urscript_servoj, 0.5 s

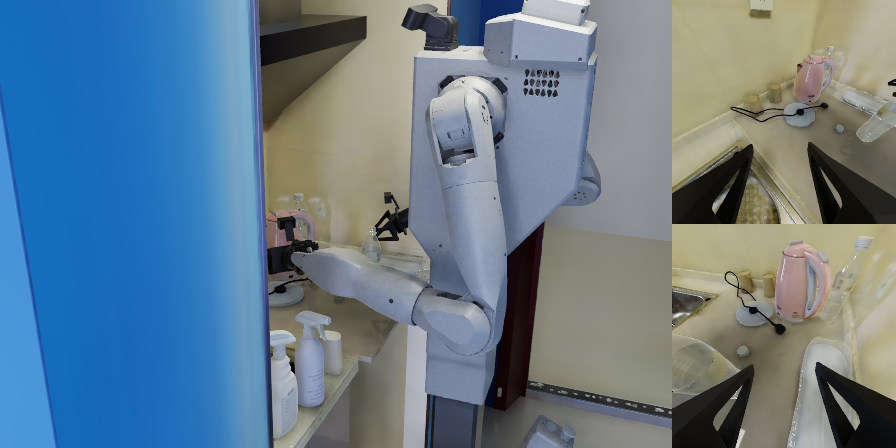R joints 44 -28 -14 117 -22 -14 17, 366 -356 171, 82 28 -49, 32 -95 0, 73. L joints -18 21 -5 -118 5 26 35, 471 120 252, 65 -65 -38, -71 -71 0, 65. Camera -316 1677 984, 35 -87 -34, -93 -38 0
servoj([0.7746, -0.4932, -0.2448, 2.0494, -0.3869, -0.2492, 0.2947]) # right
rq_move(48) # right
servoj([-0.3148, 0.3606, -0.0950, -2.0647, 0.0835, 0.4481, 0.6023]) # left
rq_move(71) # left

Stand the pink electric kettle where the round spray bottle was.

servoj([0.7596, -0.4830, -0.2509, 2.0473, -0.3764, -0.2715, 0.3163]) # right
servoj([-0.3362, 0.3624, -0.0173, -2.0987, 0.1167, 0.4828, 0.6036]) # left
rq_move(56) # left
